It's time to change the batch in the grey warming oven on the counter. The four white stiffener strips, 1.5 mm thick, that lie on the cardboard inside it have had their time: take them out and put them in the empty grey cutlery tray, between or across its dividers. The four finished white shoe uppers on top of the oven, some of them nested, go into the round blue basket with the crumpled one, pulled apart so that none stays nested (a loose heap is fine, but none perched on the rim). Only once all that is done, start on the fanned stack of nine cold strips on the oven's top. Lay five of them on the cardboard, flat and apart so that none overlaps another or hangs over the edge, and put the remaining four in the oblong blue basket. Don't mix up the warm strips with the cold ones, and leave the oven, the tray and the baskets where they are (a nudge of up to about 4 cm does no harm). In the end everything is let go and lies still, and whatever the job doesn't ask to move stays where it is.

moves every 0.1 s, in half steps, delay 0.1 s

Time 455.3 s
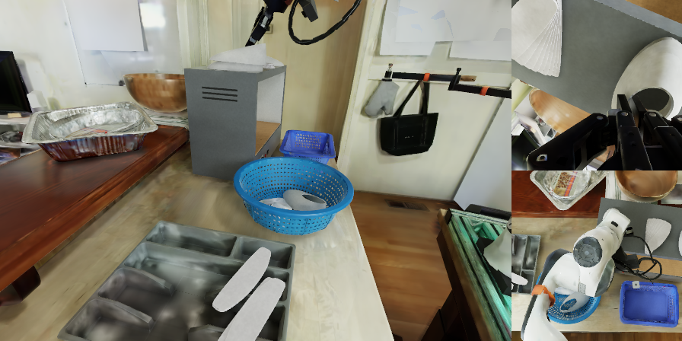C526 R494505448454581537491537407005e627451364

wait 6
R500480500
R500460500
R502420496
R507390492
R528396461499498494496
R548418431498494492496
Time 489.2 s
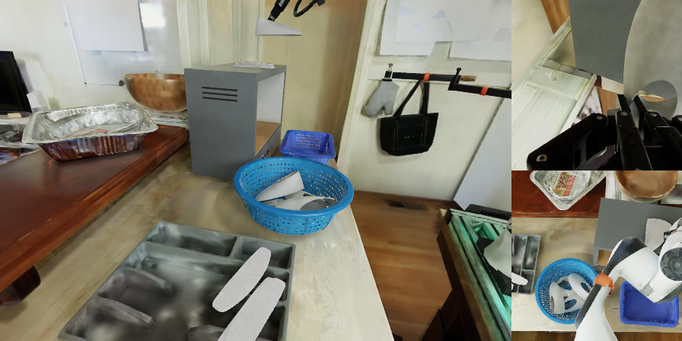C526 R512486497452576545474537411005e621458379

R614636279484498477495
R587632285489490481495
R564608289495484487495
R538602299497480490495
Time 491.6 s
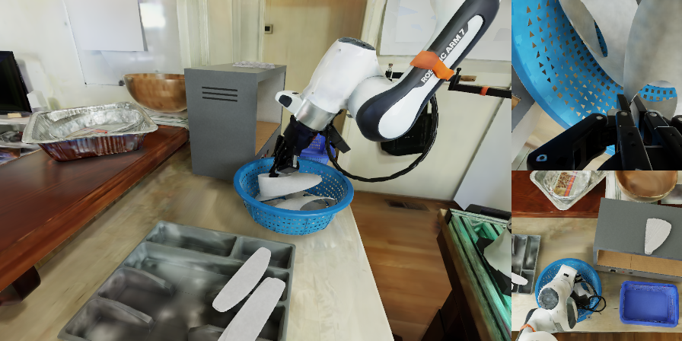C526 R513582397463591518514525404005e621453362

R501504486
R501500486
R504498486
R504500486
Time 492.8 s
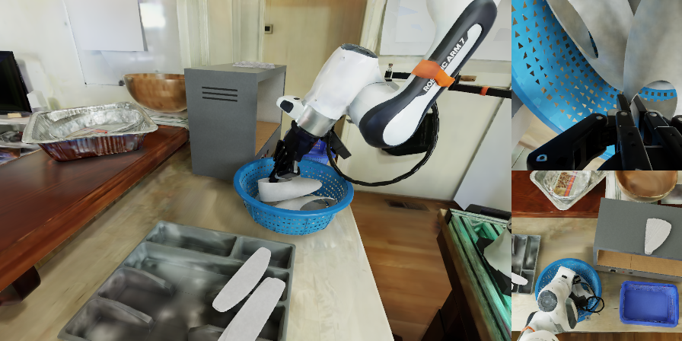C526 R513583395461590518515525405005e619453362

R503496501
R503496501
R502496499
R502496499
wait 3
R500500500502500499522
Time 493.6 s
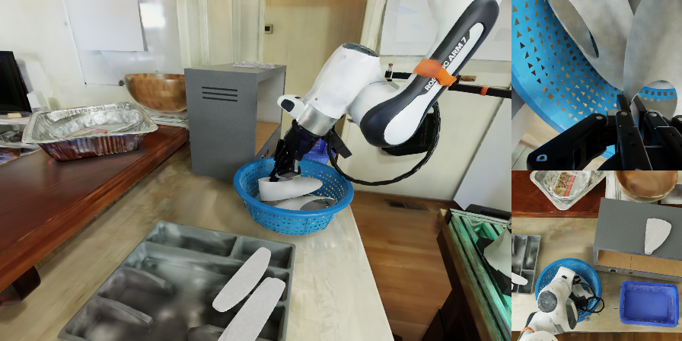C526 R513583395461590518515526405005e620453362

R500500500502500499522
R500500500500500500520
R498500501499500498511
hold
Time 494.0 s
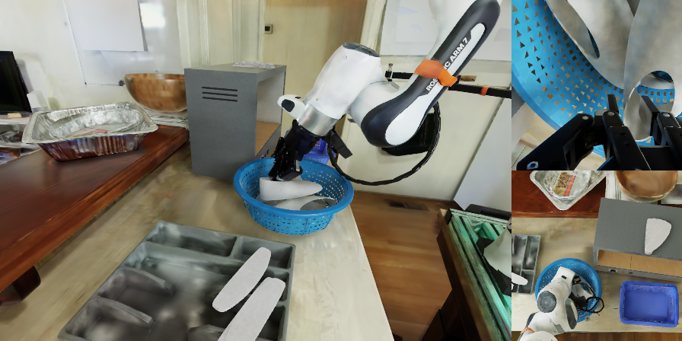C526 R513583395461590518516526405026e620453362

hold
hold
hold
R502502503
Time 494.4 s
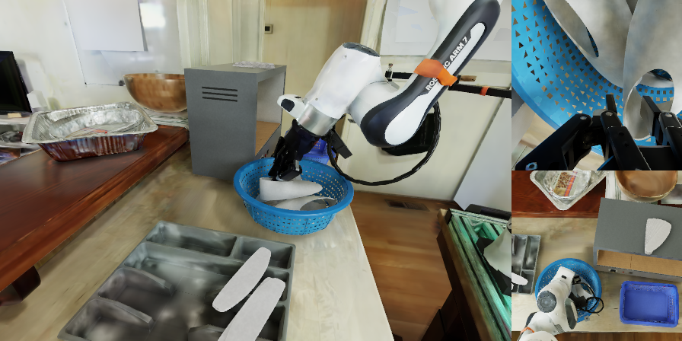C526 R513582395461590518515525404027e620453362

R502502503
hold
hold
hold
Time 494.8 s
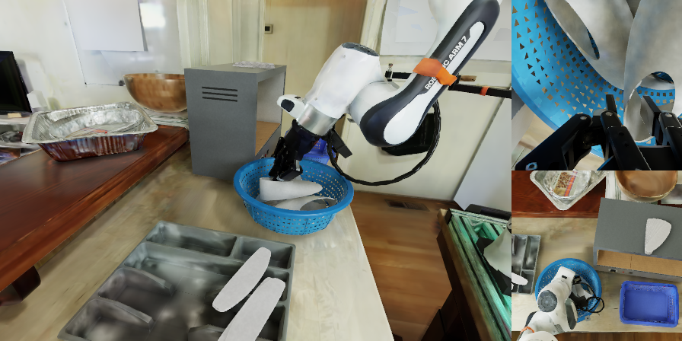C526 R513583395462591518516525405027e620453362

hold
hold
R500480500501500502524
R502460499501500502524
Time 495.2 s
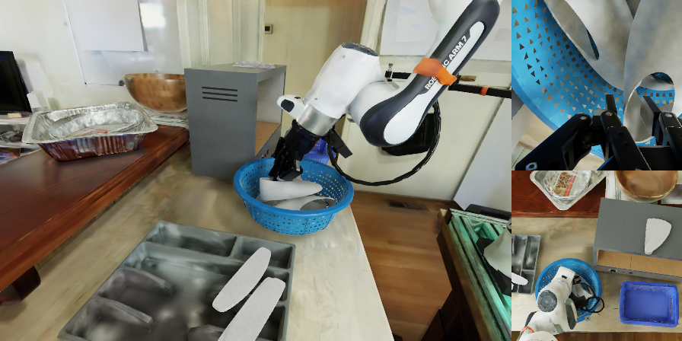C526 R513583395462591518516525405028e621453362

R508412498500500500521
R515372498500500500512
R523340512501504502500
R531324526500506504500
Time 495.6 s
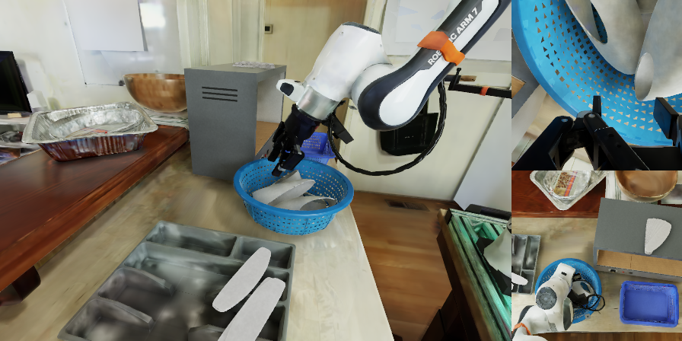C526 R513571396462591517515524404051e627450358

R534332556497524511500
R530344582491538517500
R526364607489548520500
R522378623485554522500
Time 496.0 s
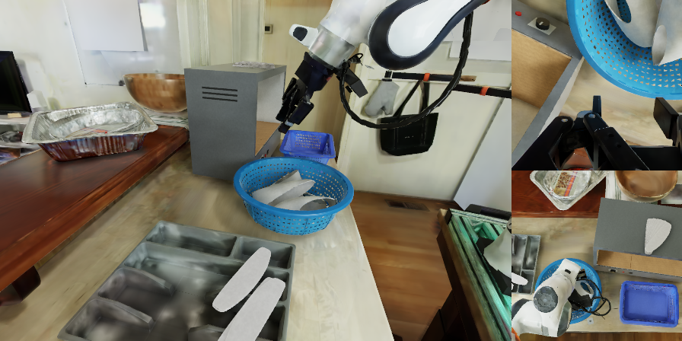C526 R516545403459589520503523403051e643446351

R516386634483558523500
R512388634482558524500
R506388637483560526500
R505388638483562526500
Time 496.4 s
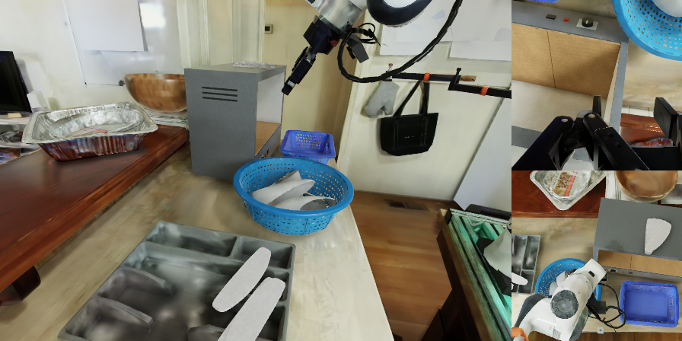C526 R520527422454585525475515404051e648445349

R497396644481566527500
R492404652479568528500
R476426663482558524500
R460448677484546521500
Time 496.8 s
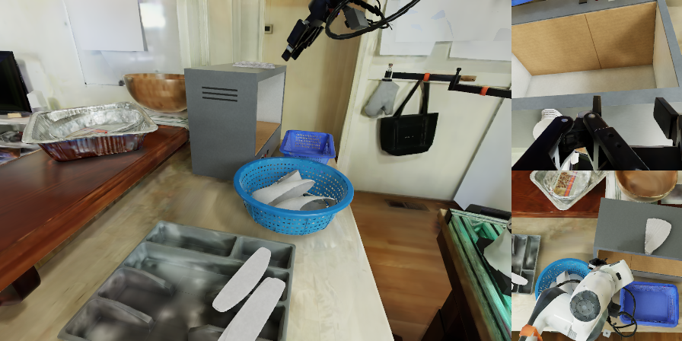C526 R522509442452581533447503415051e648445351

R443478682486538515500
R428502686487534514500
R424518670490532510500
R424526654492528509500
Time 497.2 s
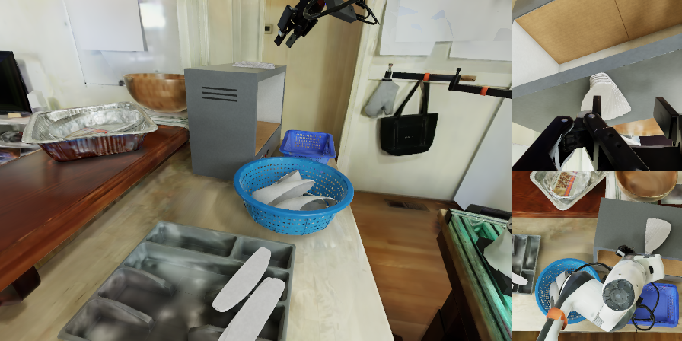C526 R519503464451579537433493426051e638447361

R428534624493522508500
R435538599494518506500
R445542573496514505500
R452544553498510504500
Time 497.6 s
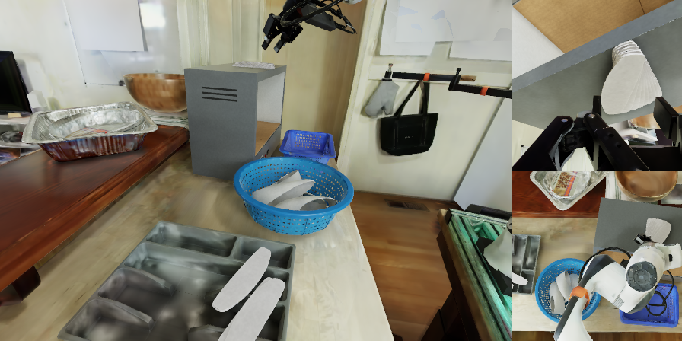C526 R510507480452579538428489432051e627453372

R464534539499508503500
R474524531499508503500
R482514524501508502500
R484510521501508502500
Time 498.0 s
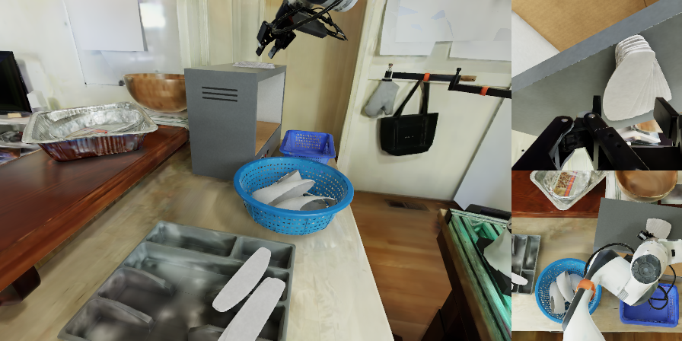C526 R507511483452579538427488433051e622456376

R488508519501508502500
R489510518501508502500
R489512518501508502500
R489514518501506502500
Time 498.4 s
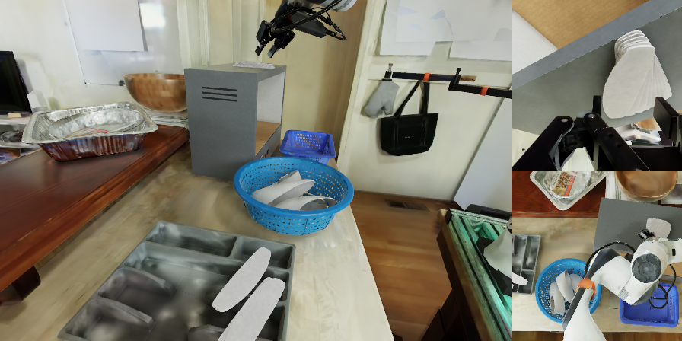C526 R506511483452579538427487433051e622456376

R491512517
R492508514
R494502510
R497496506
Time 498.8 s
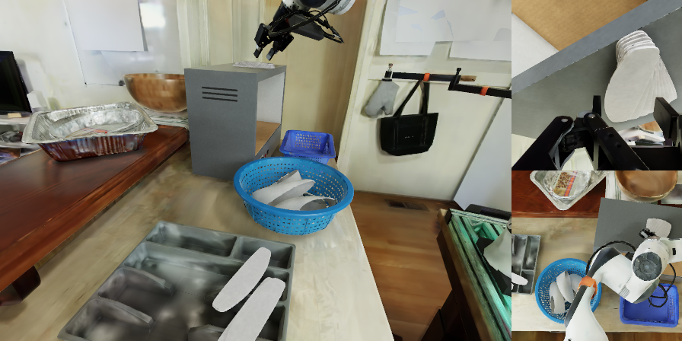C526 R505513485453579538425487435051e620457377

R499496503
R503496501
R504498500
R503500498
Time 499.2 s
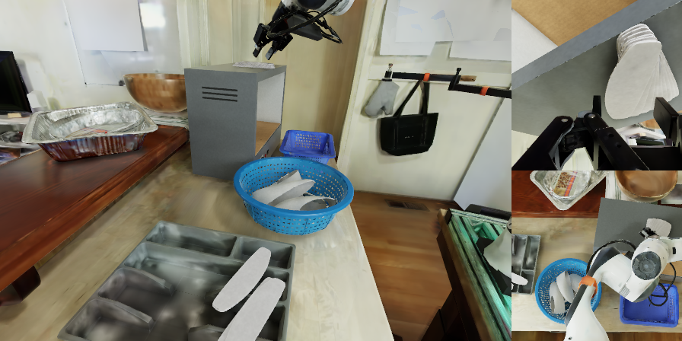C526 R504512486452578540425487435051e620458377

R503500498
R502500496
R502500496
R502500496
R502500496
R502500496
R502500496
R502500496
R502500496
R502500496
R502500496
R500504500
R498508504
R495510507
R490514510
R491516512
R489518513
R491518512
R491516512
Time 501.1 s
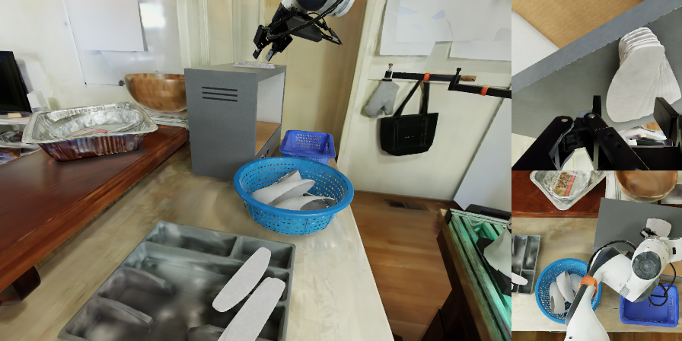C526 R504514486453579540425487435051e619458378

R490516510
R492516509
R492514509
R492514509
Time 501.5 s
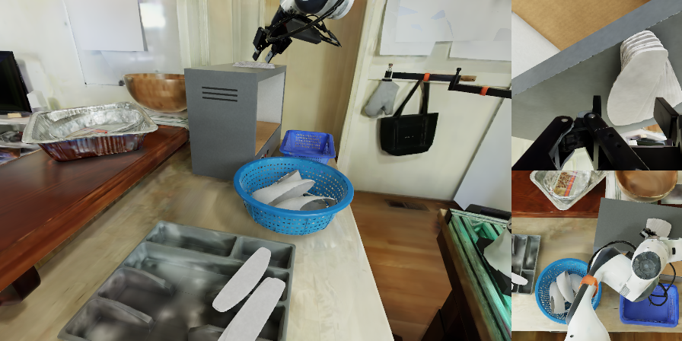C526 R504515486453579540425488435051e619458378

R493510508
R493510508
R493508508
R493508508
R493506508
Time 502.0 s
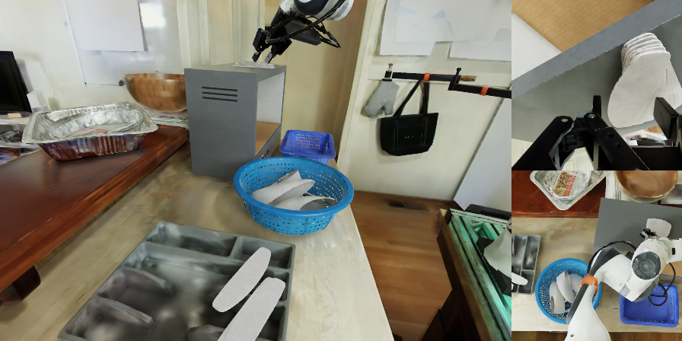C526 R504516486453579540425488435051e619458378

R494504506
R496500505
R498498504
R498498504
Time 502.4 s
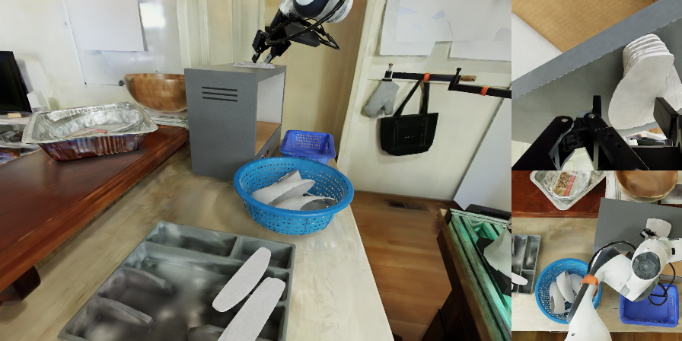C526 R504517487453578540425488435051e618459379

R498498504
R497498502
hold
hold
hold
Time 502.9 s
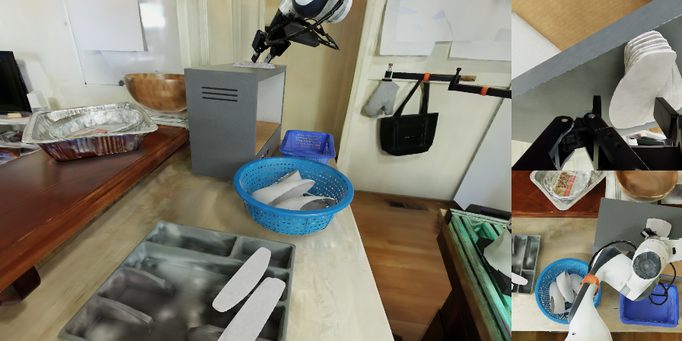C526 R503516487452578540425487435051e618459379

hold
R501500497499500498485
R501500497499500498485
R501502497499500498488
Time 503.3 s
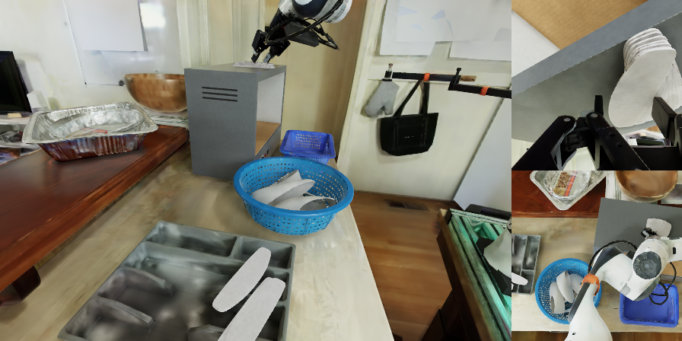C526 R503516488452578540425487435044e618459379

R502504496
R503504498
R503504498
R503504498
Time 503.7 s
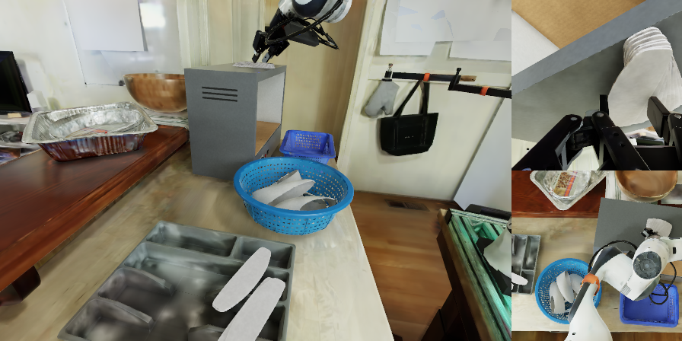C526 R503516488452578540425487435039e618459379

R503502498
R502502499
hold
hold
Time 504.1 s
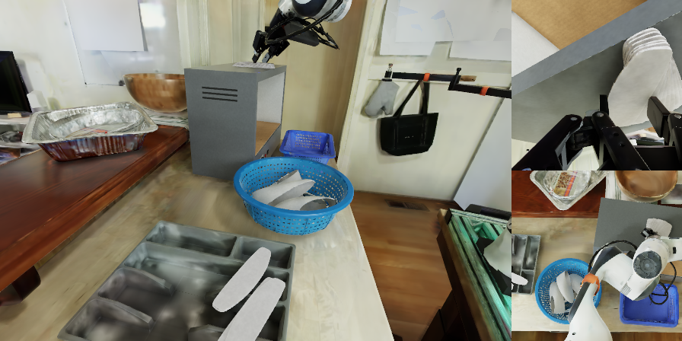C526 R503516487452578540425487435039e618459379

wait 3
R506484494500500500489
R511468491
R541458483501498497490
R570450477502496495490
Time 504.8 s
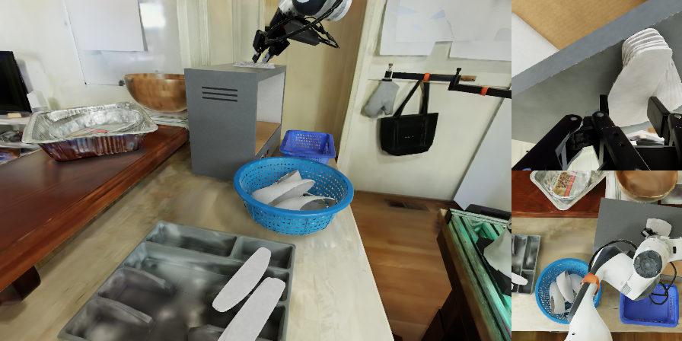C526 R503515487453579539425487435039e619459378

R619454467500492488490
R662464456500490484490
R689486448501488481490
R701502441502486478490
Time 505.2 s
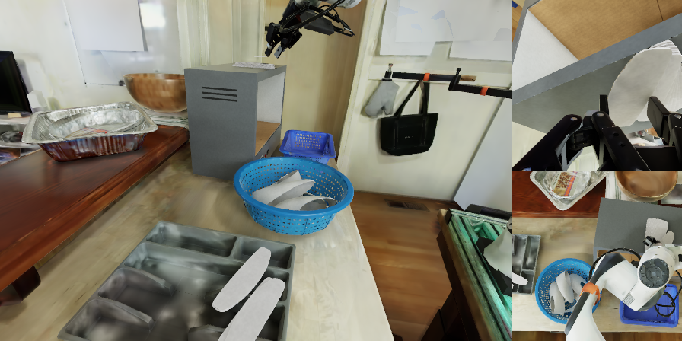C526 R517510486457582538427493432039e626454374

R675552447500488484490
R644596455500488488490
R596640471500492496490
R554666490501494502490
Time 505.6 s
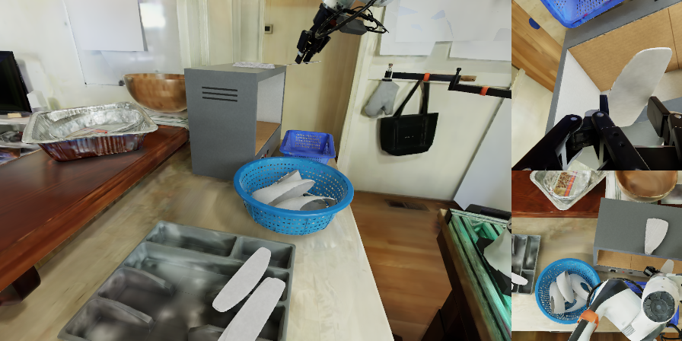C526 R541518481464587534431499428039e637449367

R528676505505496504490
R515676519506498506490
R496666537507498505490
R480652553508498507490
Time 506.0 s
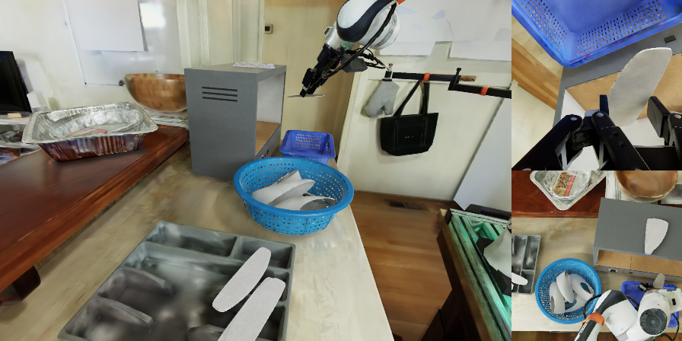C526 R546545480463588531433498426039e633450370

R452620573514500513490
R430594591520500519490
R407562608524502521490
R397542618525502523490
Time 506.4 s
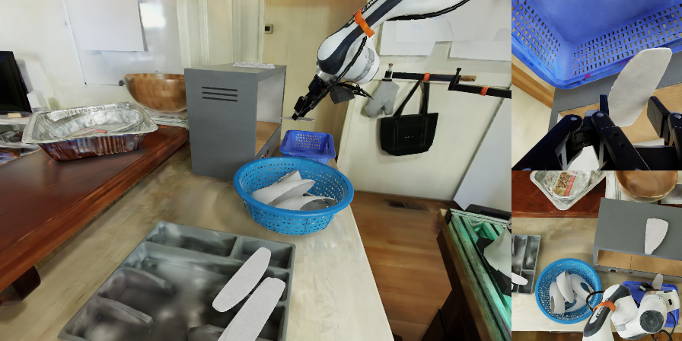C526 R540565486459585533435498424039e623458382

R391530624525504523490
R390526627525504523490
R398524620524506521490
R406524613522506522490
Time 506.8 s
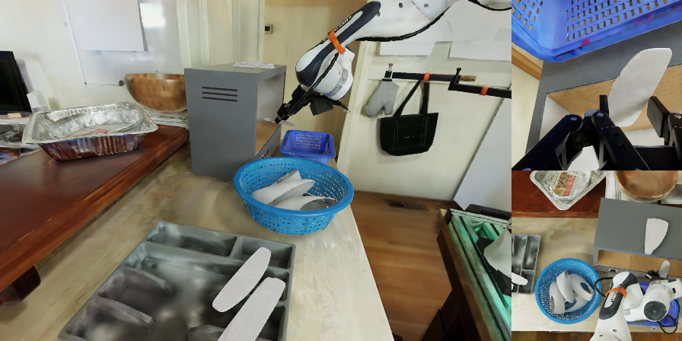C526 R525571499451578539436498423039e615470395

R418522599519506517490
R430520588514506513490
R442516577512506509490
R448512566510504506490
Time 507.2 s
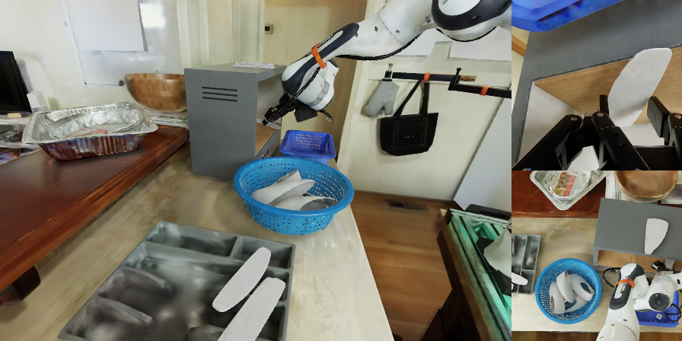C526 R514576510446573543436497424039e610484403

R461506550509504504490
R472500536508504502490
R484498525505504502490
R491496517
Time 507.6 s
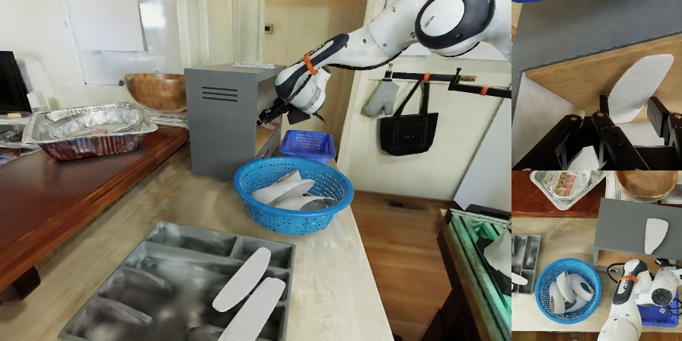C526 R509578516445570545436498424039e606491406

R496496514
R497496511
R499494510
R499496507
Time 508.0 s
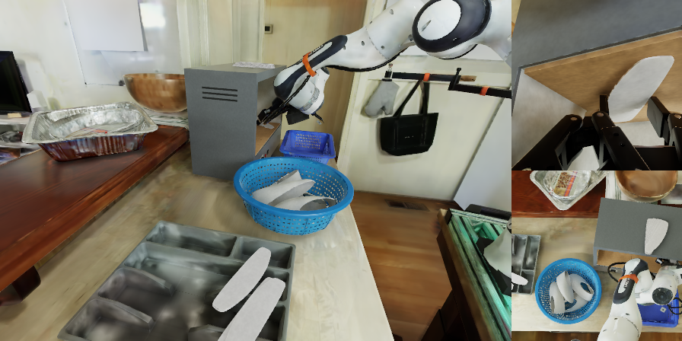C526 R508578517445570545435499424039e606492406

R498496505
R499496503
hold
hold
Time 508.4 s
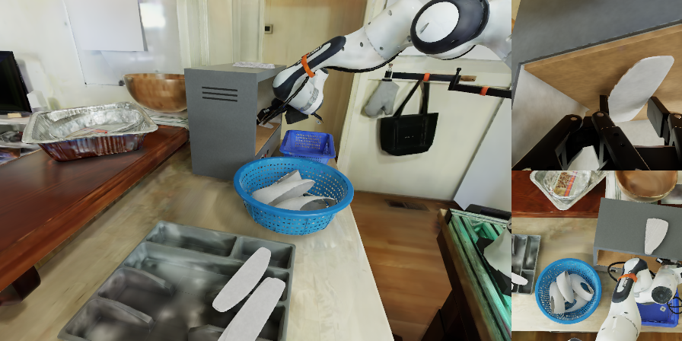C526 R507578518445570546435499424039e605493406

R503500501502500499514
R503500501502500499512
R503500501500500500512
hold
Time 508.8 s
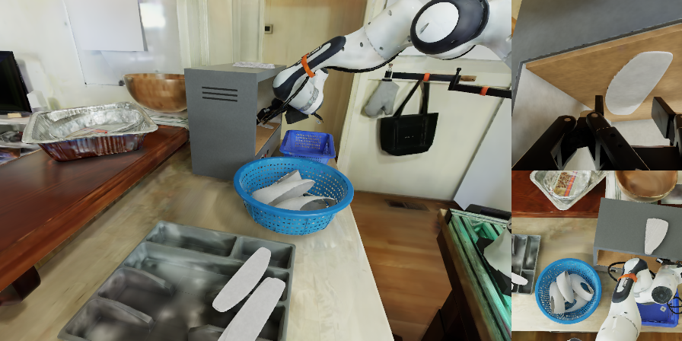C526 R508578518445570547435499424050e605493406

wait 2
R514492488
R527484475
R549472456
R569460435496498498500
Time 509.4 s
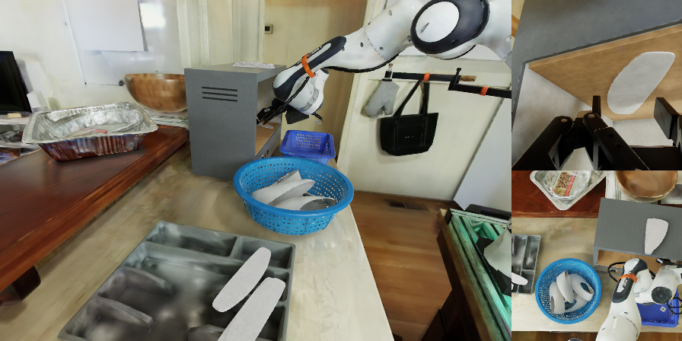C526 R509577518446569548434499425052e606491405

R598442405492496491500
R621426381487494485500
R626400366485492481500
R628382356482490480500
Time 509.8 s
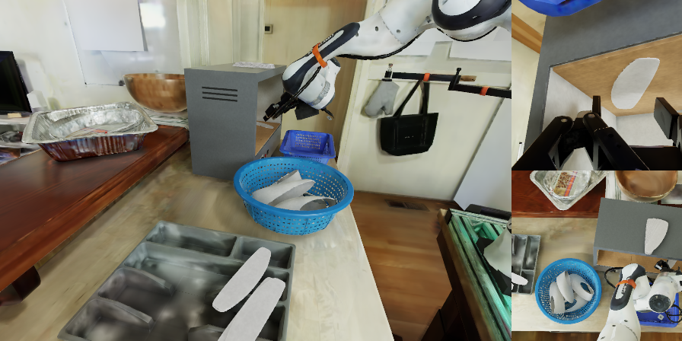C526 R518571512447571547433499426052e612480401

R611358368482490485500
R591340381485488490500
R569332399487488494500
R553330410488486495500
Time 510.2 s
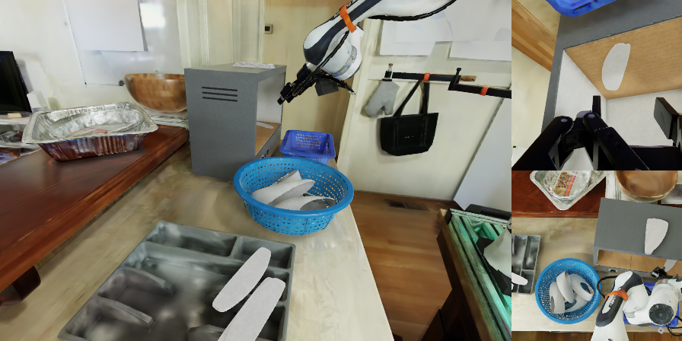C526 R530549500449576541437499423052e622461386

R541332422489486497500
R532334427489486497500
R502346435490490499500
R469356442488492500500
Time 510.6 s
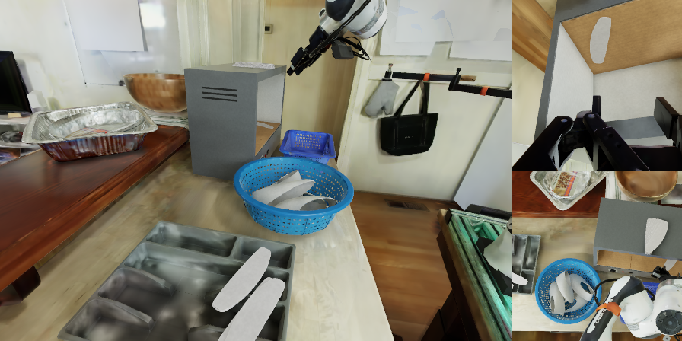C526 R534522492448577535441497419052e632452374

R417400455488502502500
R378440468486512503500
R364482483488516502500
R361508494489516504500
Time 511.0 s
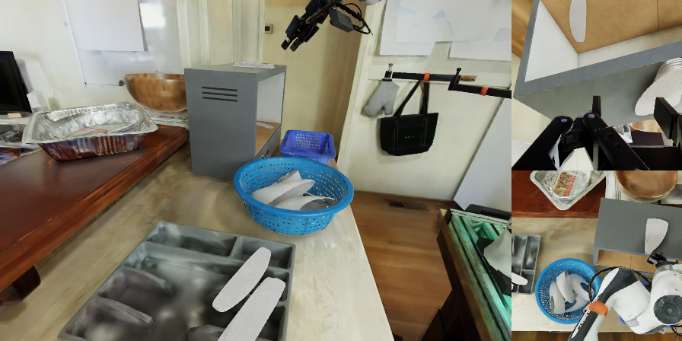C526 R524505485447578534439492421052e632451371

R382528507490512503500
R405534515492508502500
R430534519496504500500
R449532520
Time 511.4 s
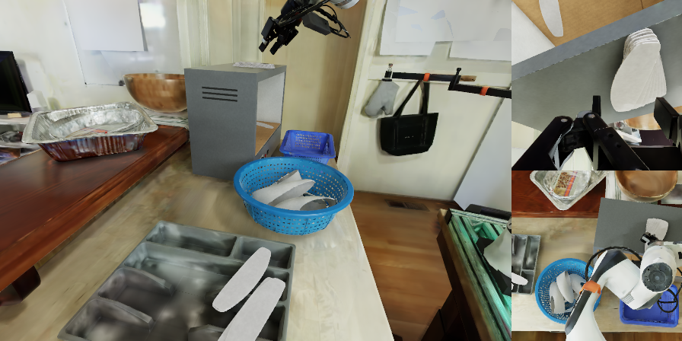C526 R508509484448578533434487426052e624455376

R465522515
R475512509
R484502504
R489496501
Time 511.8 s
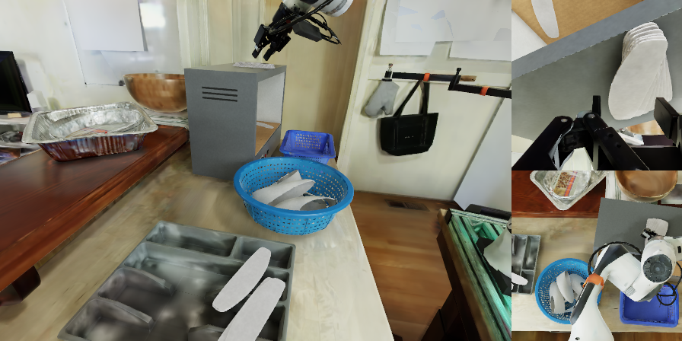C526 R503513486448579533433487427052e620459380

R493494499
R493496499
R495498498
R495498498
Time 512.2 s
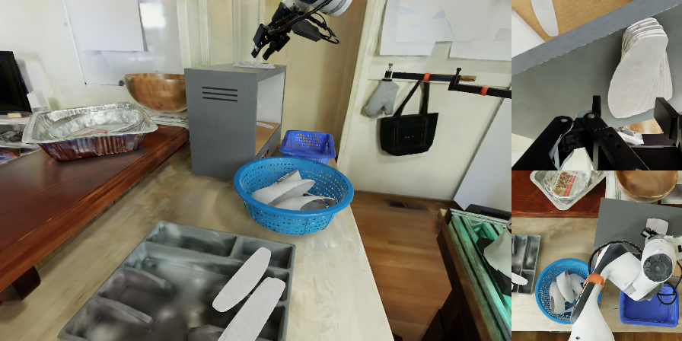C526 R503513486448579533434487426052e619459380

hold
hold
hold
hold
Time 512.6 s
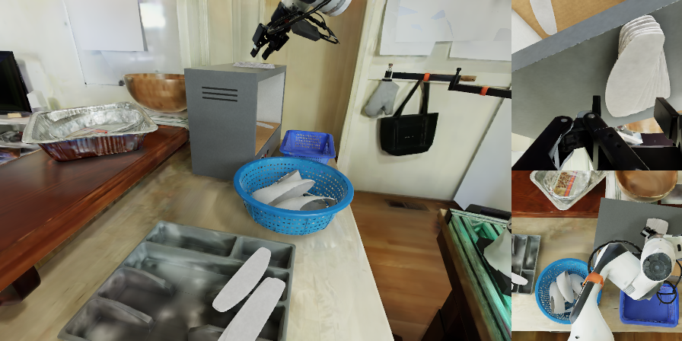C526 R502512486448579533434487426052e619459380

R499506503
R498512504
R498516504
R498516504
R498512501
R498510501
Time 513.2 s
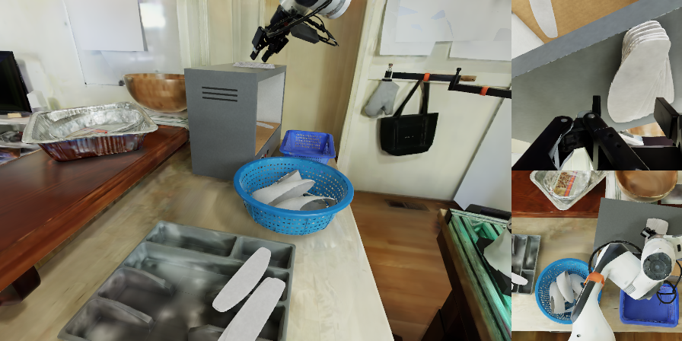C526 R502515486448579533434487426052e618460381

R500508500
R500508500
R501508497
R501508497
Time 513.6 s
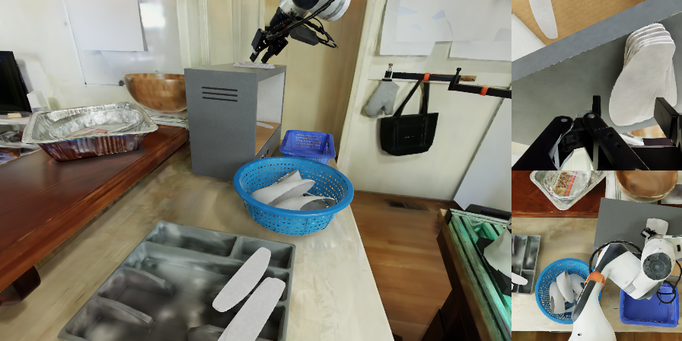C526 R501516487448579533433487427052e618460381

R501506497
R502504496
R502502496
R502502496
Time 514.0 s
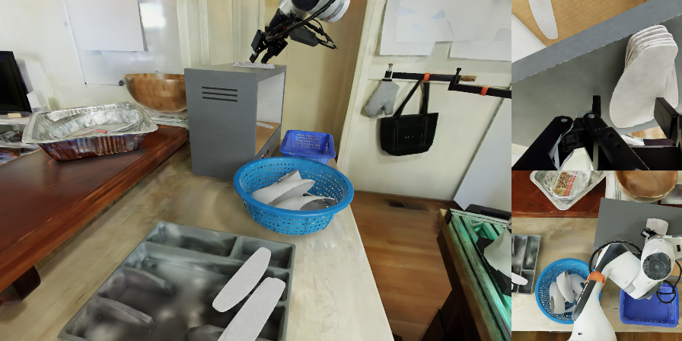C526 R501517487448579533433487427052e618460381

R502502496
R502502496
R504504495
R503502494
R503502494
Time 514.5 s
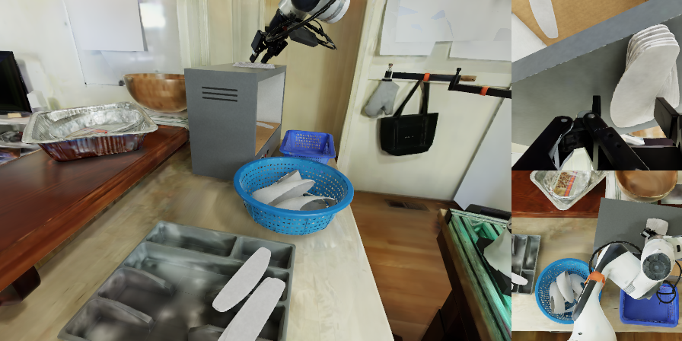C526 R501517487448579533433487427052e618460381

R503498494
R503498494
R503498494
R503498494
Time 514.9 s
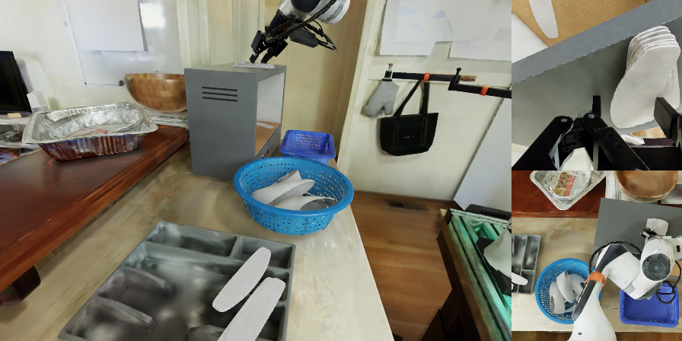C526 R501517487448579534433487426052e618460381

R503498494
R502498496
hold
hold
